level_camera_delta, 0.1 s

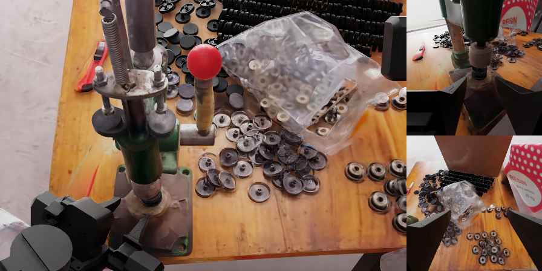R 270 405 400, -4 65 76, 100 1 4, 86. L -103 612 286, 48 37 79, 85 2 -52, 44. Camera 686, 0 83 56, 100 0 0

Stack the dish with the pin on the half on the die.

R500500500500500500501 L488496481500499501500
